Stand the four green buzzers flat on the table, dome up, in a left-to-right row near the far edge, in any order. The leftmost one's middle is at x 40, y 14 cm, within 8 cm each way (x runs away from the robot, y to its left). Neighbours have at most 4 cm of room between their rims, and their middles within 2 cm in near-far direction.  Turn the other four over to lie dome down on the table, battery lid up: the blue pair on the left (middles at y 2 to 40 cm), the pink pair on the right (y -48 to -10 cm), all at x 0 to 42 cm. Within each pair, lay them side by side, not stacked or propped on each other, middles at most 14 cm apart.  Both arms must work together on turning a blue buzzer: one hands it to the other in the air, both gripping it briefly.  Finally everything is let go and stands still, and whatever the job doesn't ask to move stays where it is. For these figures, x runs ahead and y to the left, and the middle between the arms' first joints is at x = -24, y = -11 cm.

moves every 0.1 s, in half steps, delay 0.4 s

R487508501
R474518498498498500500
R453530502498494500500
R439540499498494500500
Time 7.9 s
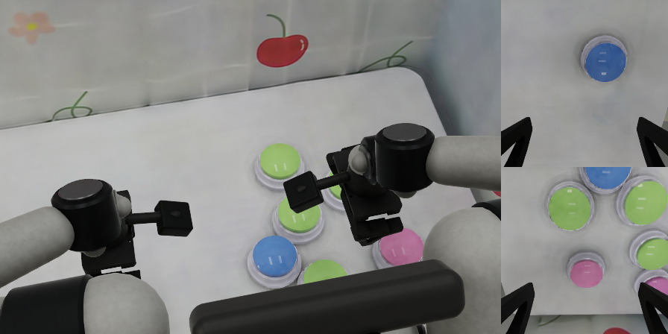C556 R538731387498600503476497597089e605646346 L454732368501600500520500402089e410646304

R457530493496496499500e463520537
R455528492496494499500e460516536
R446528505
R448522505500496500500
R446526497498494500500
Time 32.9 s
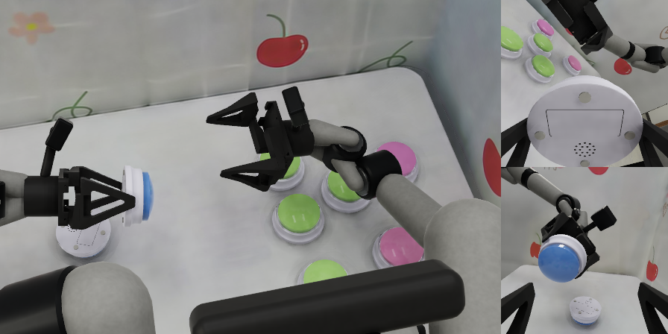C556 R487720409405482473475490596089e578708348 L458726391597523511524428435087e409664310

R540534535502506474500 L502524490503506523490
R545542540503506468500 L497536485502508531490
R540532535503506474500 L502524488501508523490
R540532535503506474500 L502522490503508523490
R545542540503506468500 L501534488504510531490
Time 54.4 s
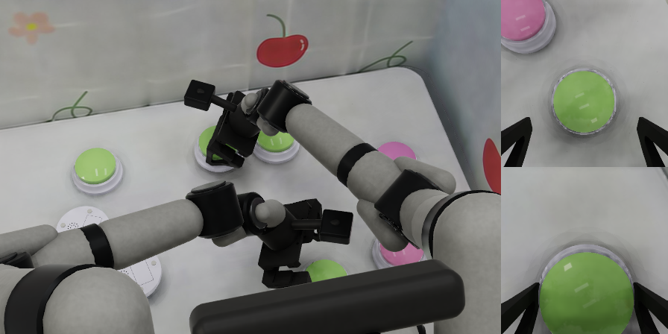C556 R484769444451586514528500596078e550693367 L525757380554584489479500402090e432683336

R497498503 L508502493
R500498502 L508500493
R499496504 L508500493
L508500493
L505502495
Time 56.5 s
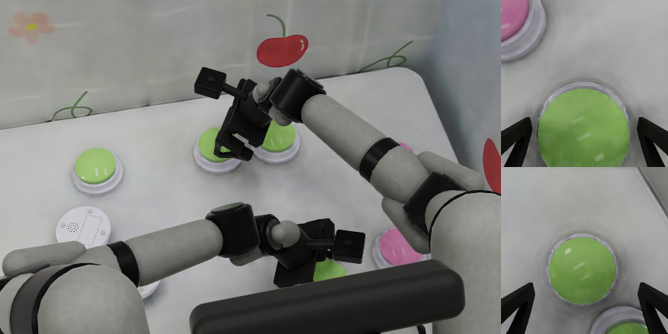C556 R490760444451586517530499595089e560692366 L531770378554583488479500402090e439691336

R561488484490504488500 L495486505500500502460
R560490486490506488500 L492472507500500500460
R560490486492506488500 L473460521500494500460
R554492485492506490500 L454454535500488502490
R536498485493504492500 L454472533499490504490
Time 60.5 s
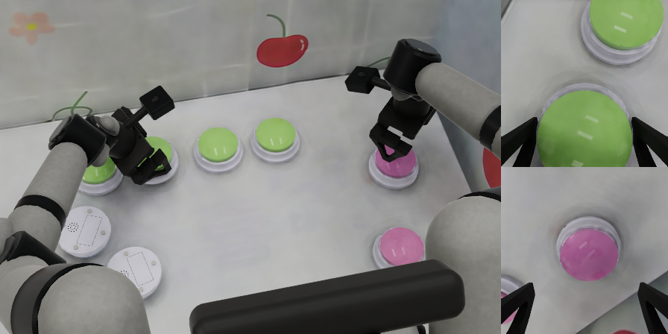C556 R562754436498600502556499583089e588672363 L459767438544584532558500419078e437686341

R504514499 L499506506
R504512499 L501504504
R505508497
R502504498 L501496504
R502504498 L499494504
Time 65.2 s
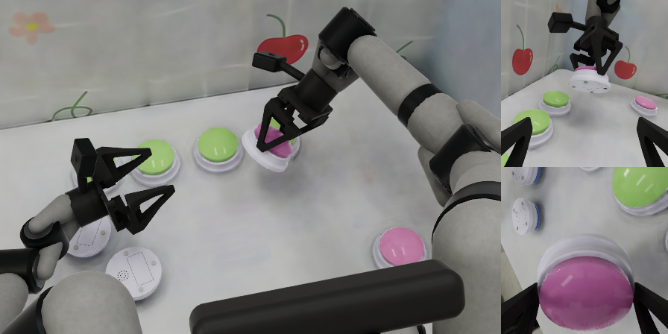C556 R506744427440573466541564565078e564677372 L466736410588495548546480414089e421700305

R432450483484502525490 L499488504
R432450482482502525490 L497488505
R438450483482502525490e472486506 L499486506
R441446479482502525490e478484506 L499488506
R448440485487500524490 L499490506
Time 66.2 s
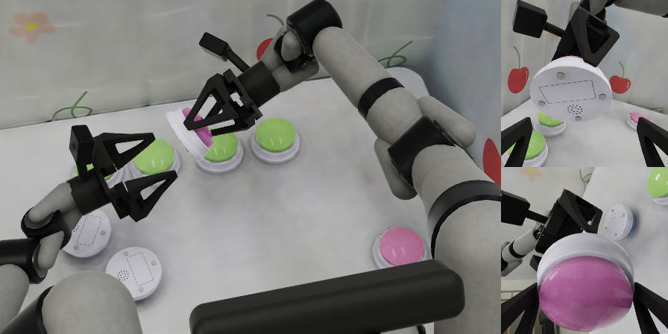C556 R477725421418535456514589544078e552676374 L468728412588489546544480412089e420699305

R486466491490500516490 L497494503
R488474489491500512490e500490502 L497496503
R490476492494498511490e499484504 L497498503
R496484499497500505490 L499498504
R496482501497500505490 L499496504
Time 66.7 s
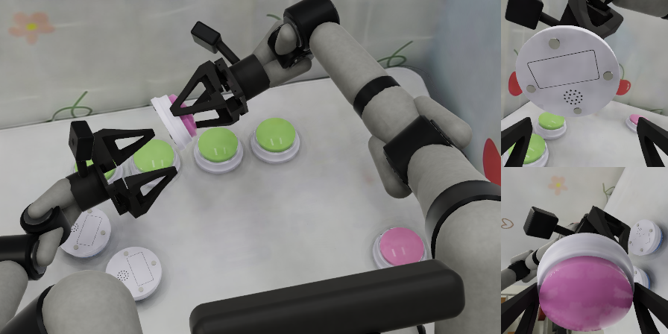C556 R472718420414523455505592538078e551676374 L468726412588489546544480412089e419698305

R494478499496500507490 L497496503
R495478497496500509490 L497496503
R495476497494500509490 L497498503
R495478497494500507490e502490502 L499496504
R497482497494500507490
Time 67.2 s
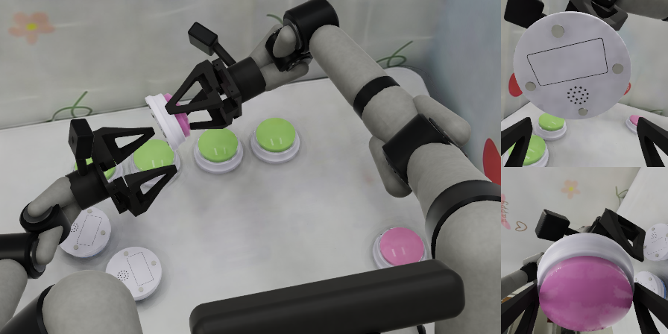C556 R470715418412516455500594534078e551675374 L468725412588489547544480412089e419698305

R498490498
R498490500 L497502503
R498488498 L498502502
R498488498
R498494498
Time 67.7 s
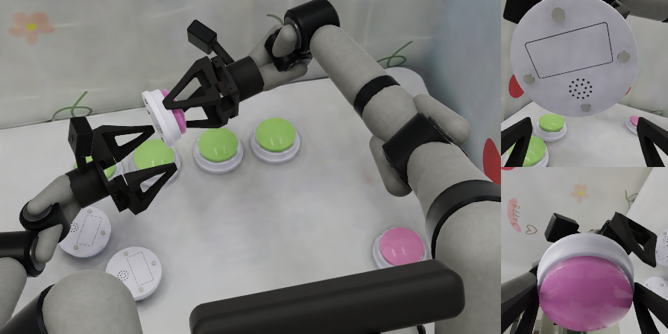C556 R469713418412511455496595531078e551675374 L468724412588489546544480412089e419697305

R498496500
R498496500
hold
hold
hold
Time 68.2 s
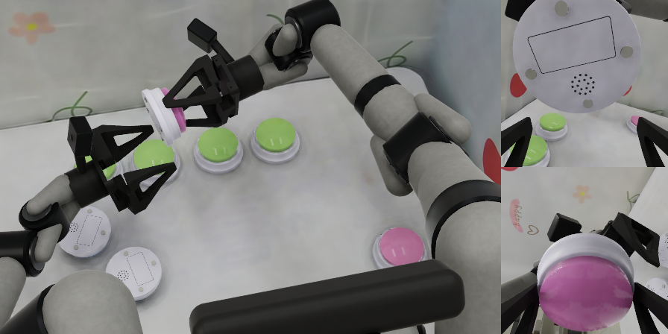C556 R469712418411510455495595530078e551675374 L468724413588489547544480413089e419697306

L499488506
L498474512
L501460515
L503454515
L501458513
L500460510
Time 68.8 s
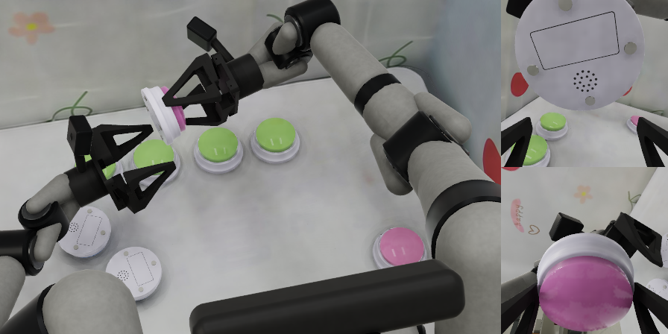C556 R469711418412510454495595530078e551674375 L468724413588490547544479413089e418697306

L500468508
L500474508
L501482504
L499488504
L500494502502500498460
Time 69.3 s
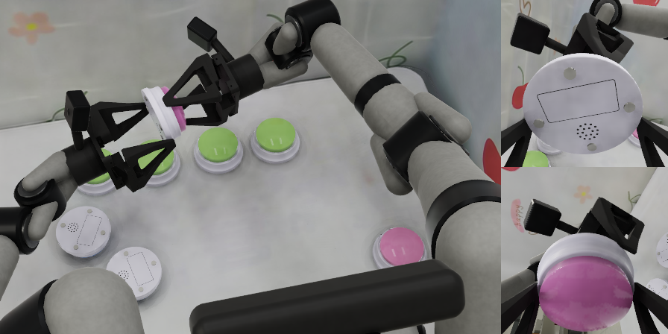C556 R469711418411509454495595530078e551674375 L468714416588490547544479413089e416693307

Re502490502 L500494502502500498460
Re502490502 L500494500502500498460
L498496500502500498460
L498496500500500498460
L498496502
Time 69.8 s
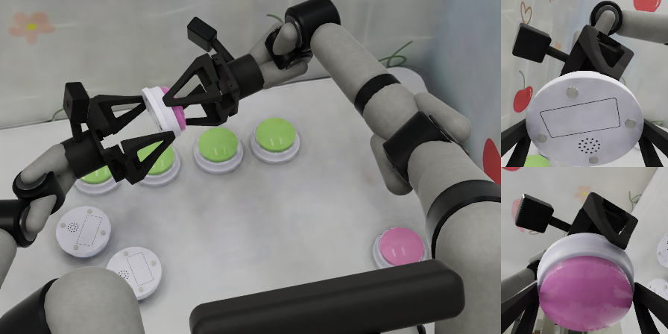C556 R469711418412509454494595530078e551674375 L468712417588490547544479413087e416691307

L498496502
R500500498500500500514 L498496502
R502502498500500500513
R515500505500500500512 L489504494
R530498513 L481514482
R555510512504500493500 L487524477502506509490
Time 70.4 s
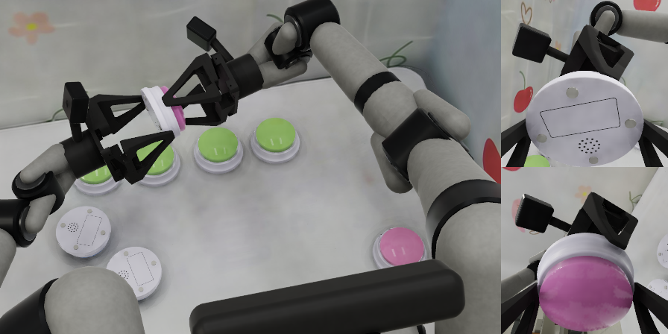C556 R469711418412509454494595530078e551673375 L468712417588490547544479413087e416691307

R572520507508498483500 L499540477501508516490
R578522498513496476500 L514544481501514525490
R577518494516496473500 L522544482504518531490
R550512496510498480500 L519528488501514523490
R550516494508500479500 L522520494502514521490
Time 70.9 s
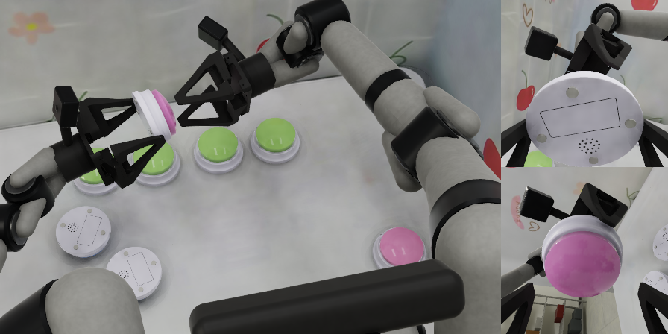C556 R475712418412512454497595531089e554672375 L465713415588491546544481412087e415690306

R560524486512498474500 L526532491502518529490
R545516489508498481500e534476493 L522526490502514521490
R555522493509498477500e532470493 L522524492502514521490
R563524491514496472500 L524534491502516529490
R544510495512498482500 L524524493502514521490
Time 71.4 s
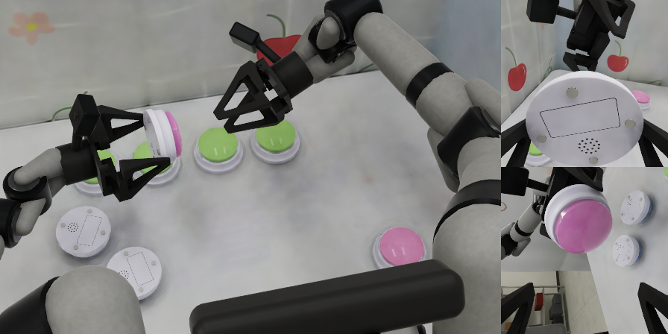C556 R490717416419534453513590542089e567670373 L468721413592511537538493408087e415689308

R551516492510500480500 L522524494502514521490
R559524482512496474500 L526532491502518529490
R546518485508498479500 L522526492501514523490
R551518490508500479500 L522524494501512523490
R559522484512496474500e528468485 L526532493502516529490
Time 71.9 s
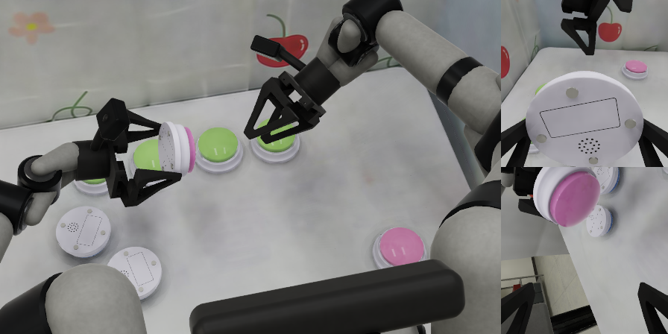C556 R502722414428553455528581551089e576665371 L472728412592528528529501404087e415687312

R546518485508498479500e521470490 L524524493502514521490
R546512494512498480500 L523520497502514521490
R553514491517496477500 L522532494502516531490
R544514487510496482500 L522524492502514521490
R550520486508498479500 L522522494502514521490
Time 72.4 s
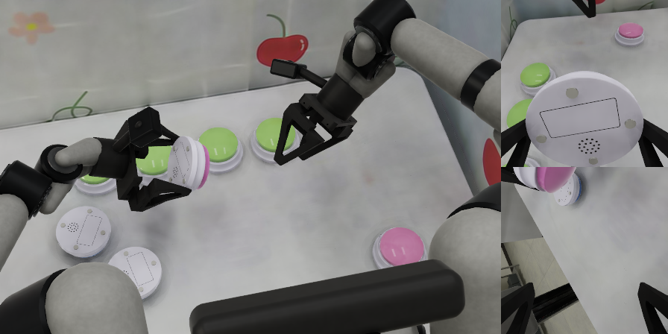C556 R515729408443570457543570558089e583661367 L476735411586547519517508402087e416685316

R559528482512496472500 L524532493502516531490
R546518485508498479500e513476488 L524522495501514523490
R546518483508498481500e513474488 L524518495502514521490
R557520490516496475500 L520532494504516529490
R544512495512498480500 L520524494502514521490
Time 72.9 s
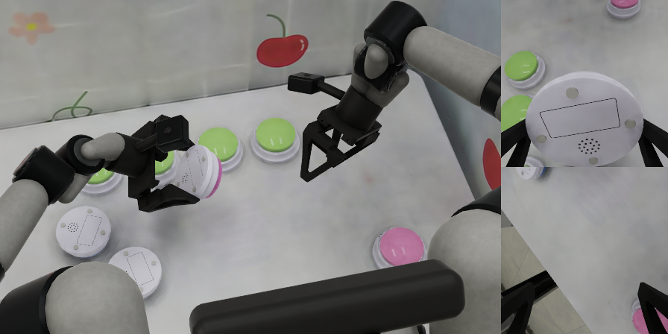C556 R526733406458584464551554567089e588657364 L480741410576564512506512401087e418684320

R542516484508498481500 L522522494502514521490
R556524479512496474500 L519530496502516531490
R547520479508498479500 L517524496501514523490
R545522481508498479500e506486491 L523522497501514523490
R553526481512496474500e504486491 L517534496503516533490
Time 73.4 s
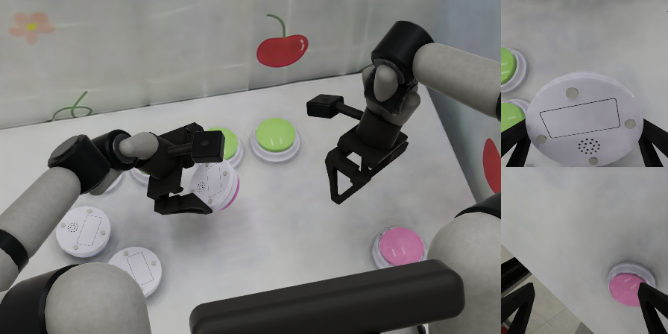C556 R538738402476593472558537572089e591653361 L485747409564577506492514401087e421683325

R555526481514496470500 L522540494502520537490
R551518490519496469500 L529534496503522533490
R541524482512496474500 L524530501505520536490
R536534475504496480500 L516532499505518536490
R521520486502498490500e494492501 L513518499504512521490
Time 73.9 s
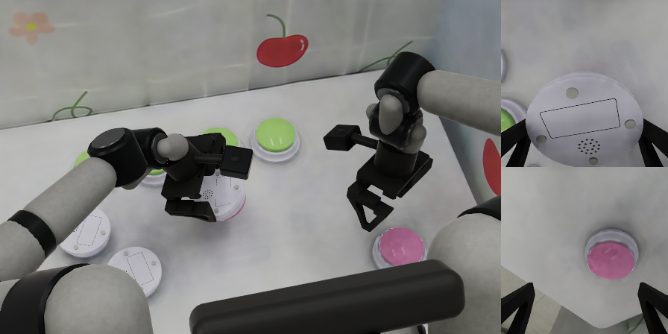C556 R553745398501599483562513578089e594652358 L489756408540591500475511404087e427682332

R508520493e489490504 L508514500504512521490
R502518509 L502518500502514529490
R493512513 L502518498501512525490
R499516506 L511512498503510515490
R503518505 L502512500503508513490
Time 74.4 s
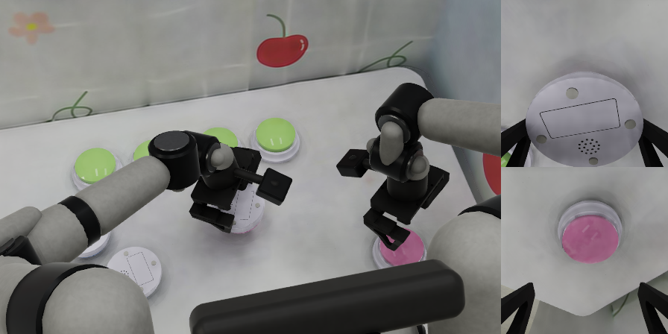C556 R561752393516598488561500580089e594653358 L494762408520598499462507408087e434682339

R502518502 L497514497501506513490
R500516502 L497512497499506512490
R500510502e491496504 L500506500500504508490
R500510502e491494504 L500506502
R500506502 L496510499
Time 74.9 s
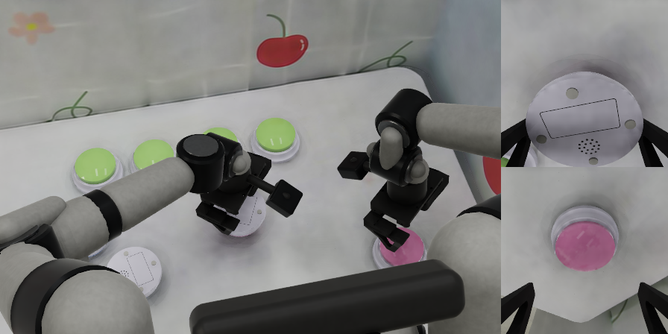C556 R561755394516598490561499579089e593654359 L495766408506600500455502411087e439681342

R494506507 L497514497
R495506503 L499514496
R495504503 L501510496
R495502503 L501508496
R497502503 L501506496
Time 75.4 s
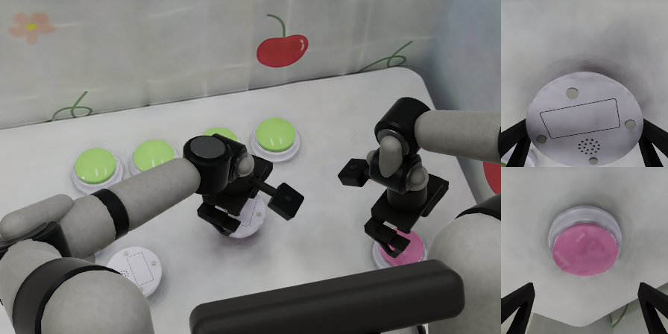C556 R561758394516598490560498580089e592655359 L494767409502600500454501411087e441681343

L501506496
L500506498
L502504498
hold
hold
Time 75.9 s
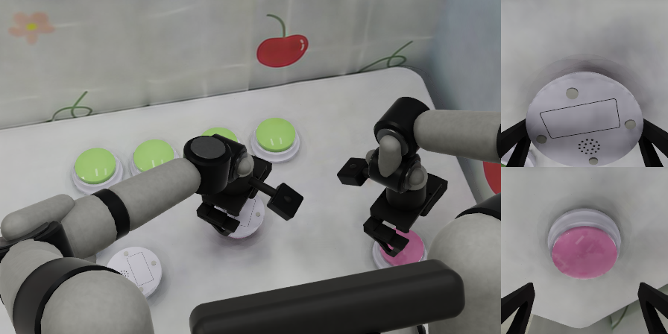C556 R561758394516598490560498580089e592655359 L494768409501600500454500411087e441681343

hold
hold
R498514502 L500500500500500500514
R498530502
R500542498 L496488501
R501544496 L493476503
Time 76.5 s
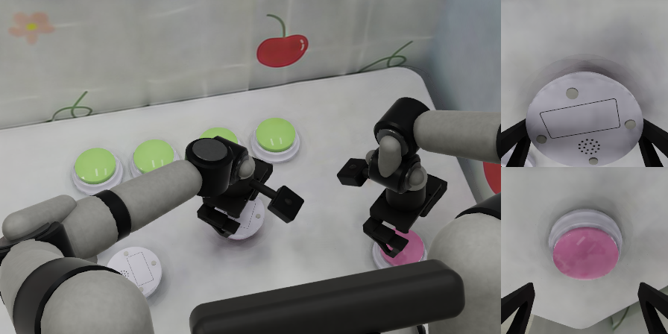C556 R561758394516598489561499580089e591655360 L494768409501600500453500411087e441681343

R501538496 L491470502
R499534496 L485468505
R498524498 L481470504497496493500
R500516498 L483468504499494485500
R500506500 L480468506502492474500
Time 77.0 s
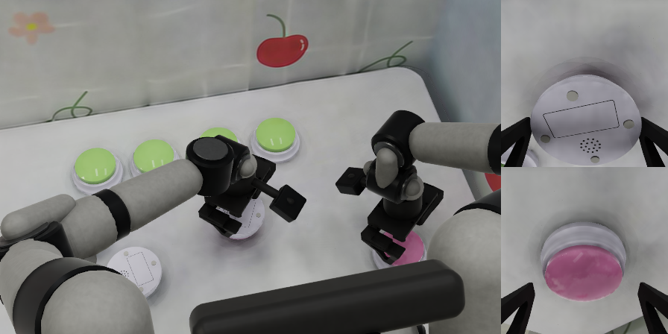C556 R561767394516598490561498579089e590660361 L495766409502600501453501412090e440681343

R502502500 L483470504502490464500
R500502500500500500460 L479474502500488461500
R500502500500500500460 L478480495500488463500
R498488502500500500460 L483478494500488461500
R496474501500500500460 L482474496502488460500
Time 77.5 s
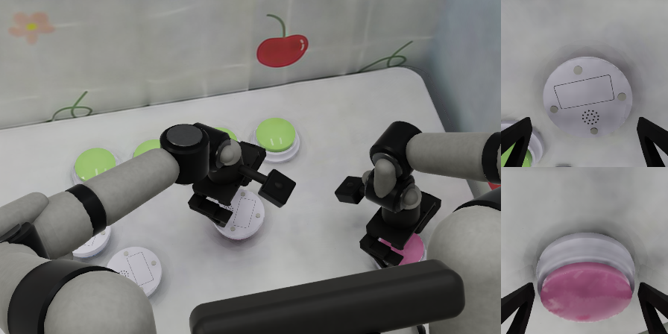C556 R561771394516598490561499580089e589663361 L493758410515599502456508411090e434678340

R477454503498500508460 L479478493502488462500
R460438506497500516490 L477480491500490461500
R476456507498502512490 L485488495499494477500
R470464506495500513490 L486490497499494484500
R455460501492500519490 L488486499501492478500
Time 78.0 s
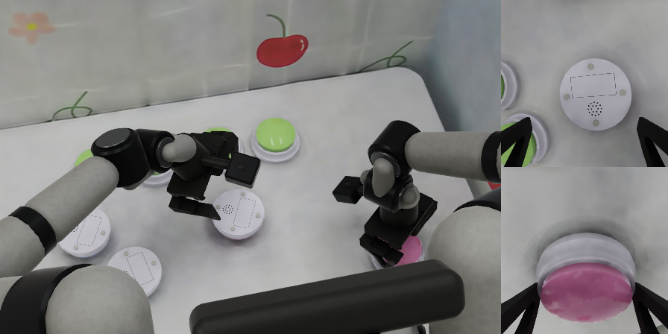C556 R559769394514598489560500580078e589662361 L490752409549587506470523408090e425680331

R440452506493498525490 L486482499502492474500
R461462512497500516490 L482494498499494485500
R463468509497500514490 L484492497501494486500
R450464504494498519490 L488484498503494478500
R433454506493498525490 L484484499501492476500
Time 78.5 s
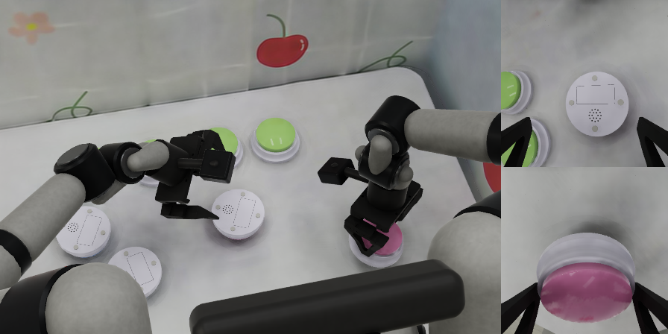C556 R549760394499599484559513580078e590657361 L489748408567574509480530407090e421683325

R449464510498498518490 L484492499499494484500
R450466506496498518490 L484490497499494484500
R439462499491498523490 L486484497501492478500
R427452507493498525490 L480486498501492476500
R448464505496500518490 L484494497501494484500
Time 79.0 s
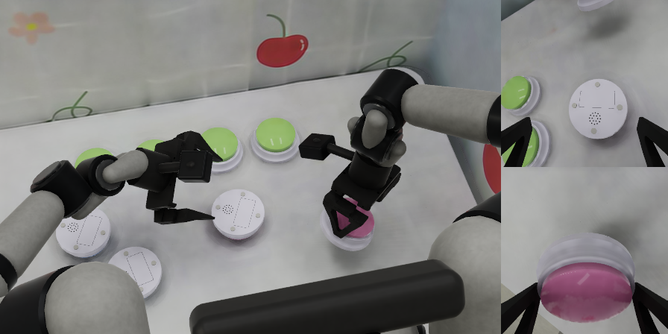C556 R538751397484597480556526579078e589653361 L487745407578562513489533406090e419685321

R451468502494500517490 L487492495501494484500
R443462500493500521490 L486484497501494478500
R429452505493500525490 L482482496501492476500
R449464501494498519490 L484492497499494484500
R453464500494498519490 L489492494499496484500
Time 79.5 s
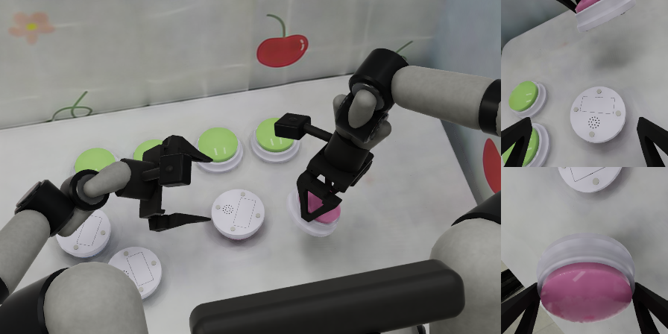C556 R524743398469592475549538578078e588652363 L485743405586548516499534406090e419688318

R449458501493500521490 L487484495502494480500
R436448503493500525490 L488482491501494476500
R453464498494498517490 L489492494499496484500
R456464497493498521490 L487490493500496482500
R449454497490500527490 L489476494502494474500
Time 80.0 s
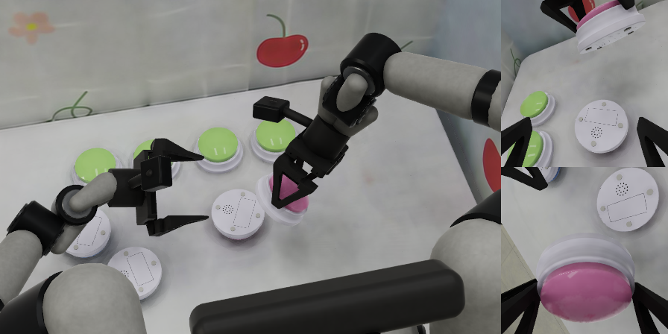C556 R511735399453583470541550576078e586653364 L483739404593531522510535407090e419691315

R453452500492500527490 L490482492501494476500
R458454495490498529490 L494484489502494474500
R459452489486498536490 L495474493503492466500
R475468495491500523490e509518498 L497482495503496476500
R483474492491500523490e511522494 L499484494501498484500
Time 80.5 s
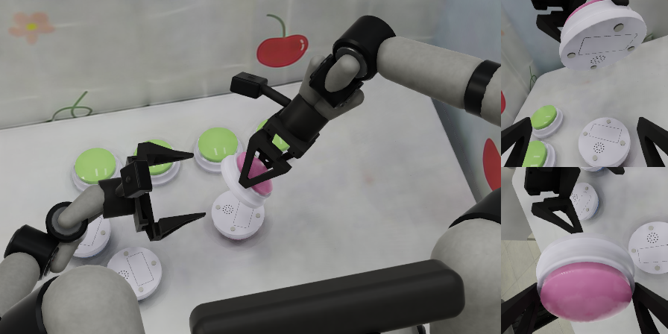C556 R499724400438571466529561574078e585653365 L481736403596512527522532408090e420695312

R482468488489498532490 L498472498501496484500
R482466488488498538490 L501458494502498490500
R484468490486498538490 L506450491
R488472491487498530490 L502456492
R490476492491500525490 L501464496
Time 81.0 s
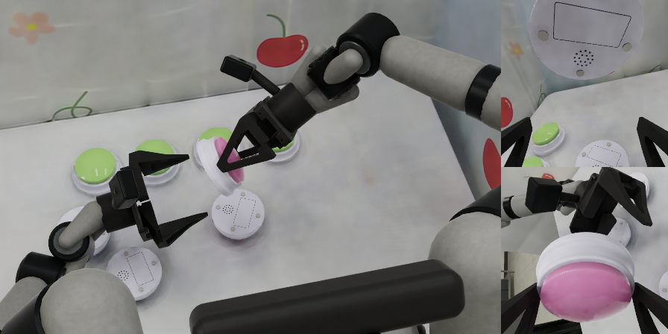C556 R490715399423550460511571569078e586657365 L481731401594491532533527409090e422700309

R494482499495500513490 L498478502
R500490500 L496490501
R500494498 L495496503
R502496500 L495496503
R502496500 L497496503
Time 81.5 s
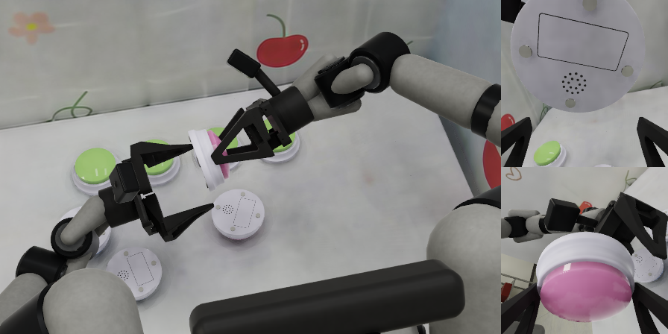C556 R487709397414526455490577563078e588663364 L483722399594488532534527410090e419696306

R502496500 L497496503
R500496500 L498496502
hold
hold
hold
hold
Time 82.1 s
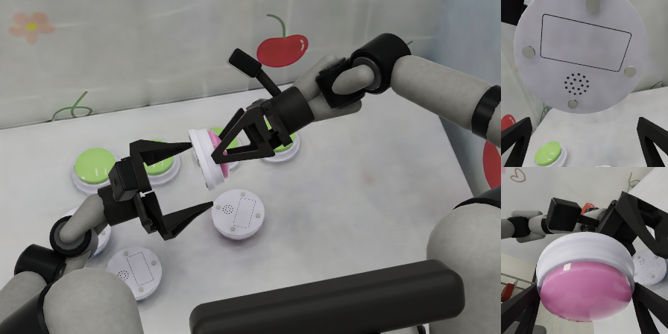C556 R487708397414524455489577563078e588663364 L483721399594488532534527410090e418696306

L500488498
L501476496
L503464495
L506460493
L506462491
L506466493
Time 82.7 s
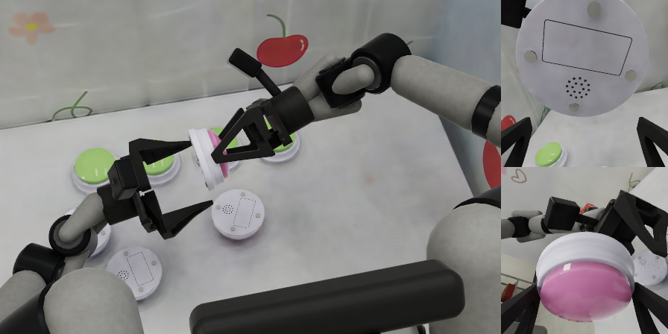C556 R487708397414524455489577563078e588663364 L483720399594488532534527410090e417694306

L505474495
L505478495
L501488496
L500496498
L500500500498500500460
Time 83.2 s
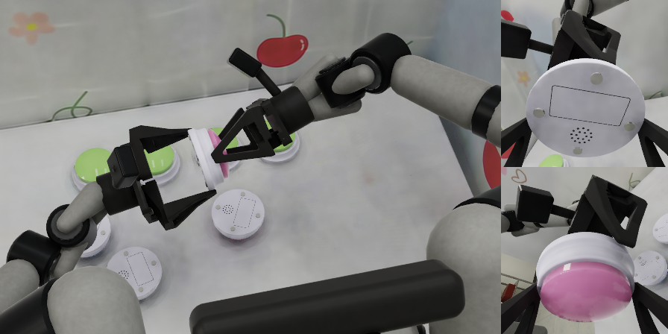C556 R487708397414524455489577563078e588663364 L485710397594488532534527410090e414688304

L500500500498500500460
L500500500500500500460
L500500500500500500460
L500500500500500500460
hold
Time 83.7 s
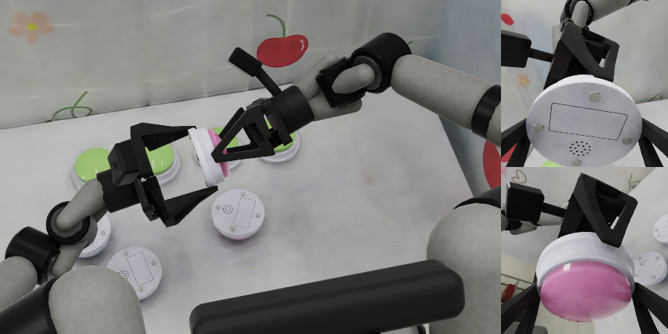C556 R487708397414524455489577562078e588663364 L485708396594488532534527410087e413686304

hold
R502500500500500500514
R502500500500500500513
R515498505500500500512 L497510495
R529494510 L492520488
R542482515 L500532482500502508490
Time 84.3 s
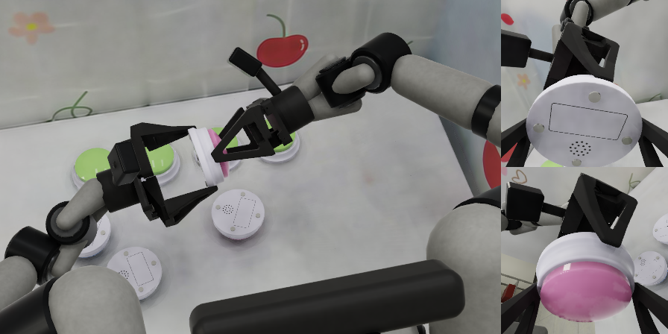C556 R487708397414524455489577562078e588663364 L485708396594488532534527410087e413686304

R549468521 L508544479499504516490
R542462521 L514546481498508528490
R534466515 L514546484498508536490
R517482506 L514538484500510539490
R506492501 L513532488500510539490
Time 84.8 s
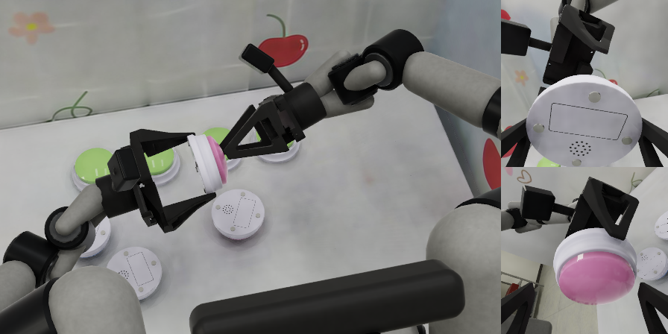C556 R492705398414523455488578561089e590661363 L485711395595491531532528410087e412686303

L515536487499510541490
L515538487500510539490
L515534489502512539490
L515536489500512539490
L515534487500512539490
